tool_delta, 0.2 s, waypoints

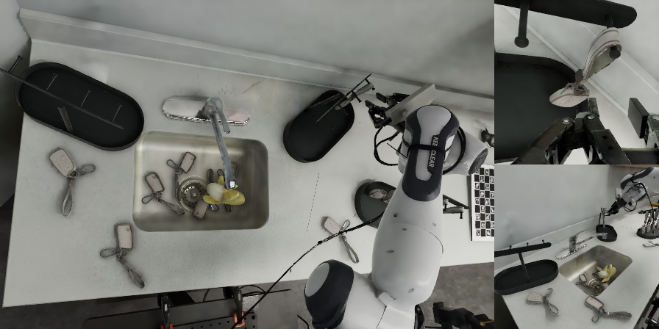R 689 719 355, -14 73 67, 75 -37 56, 36. Camera 1018, 35 92 17, 93 -36 0

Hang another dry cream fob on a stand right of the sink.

R491446443508498485499
